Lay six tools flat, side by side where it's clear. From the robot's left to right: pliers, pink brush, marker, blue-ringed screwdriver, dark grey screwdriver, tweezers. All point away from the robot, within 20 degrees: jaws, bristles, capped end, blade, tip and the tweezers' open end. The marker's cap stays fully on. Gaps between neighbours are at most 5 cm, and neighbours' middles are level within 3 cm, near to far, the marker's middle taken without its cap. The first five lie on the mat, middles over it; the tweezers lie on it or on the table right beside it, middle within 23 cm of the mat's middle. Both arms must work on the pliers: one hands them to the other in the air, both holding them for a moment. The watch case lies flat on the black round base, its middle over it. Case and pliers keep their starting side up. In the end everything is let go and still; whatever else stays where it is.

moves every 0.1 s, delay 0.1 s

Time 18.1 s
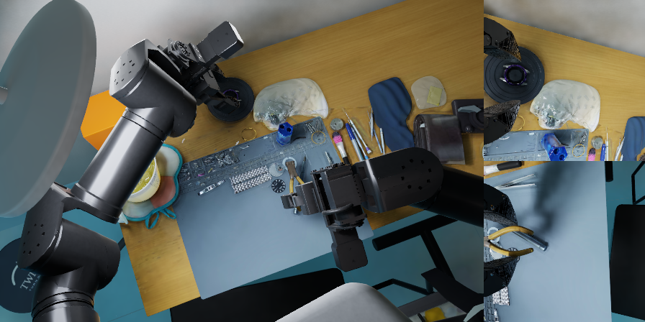C575 R531728292488598517407495464044e619659262 L496722349545587522544500410053e444654256

R492497489501475496490e487486520
R497498492501480496490e489488516
R498498495500486497490e491491512
R500499498500492498490e495494507
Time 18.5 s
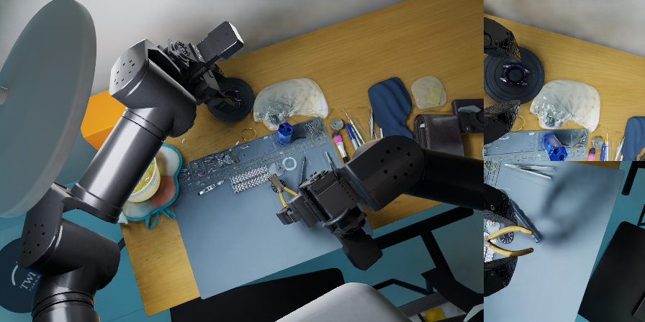C575 R529727287488598513423499436044e614654269 L496722349545587522544500410053e444654256

R500499500500497499490e498497503
hold
hold
hold
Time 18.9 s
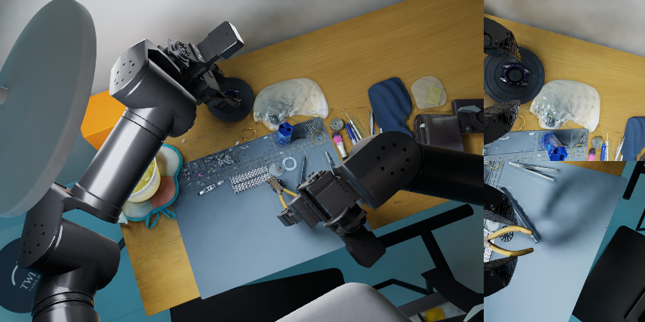C575 R529726287488599513426500433044e613652271 L496722349545587522544500410053e444654256

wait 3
L502499499500501500500e499500500
L510496496501506499500e499500500
L522492491503514499500e498499500
L529489485504521499500e497497500
L533488478504526500500e496496501
L533489469504529500500e496496501
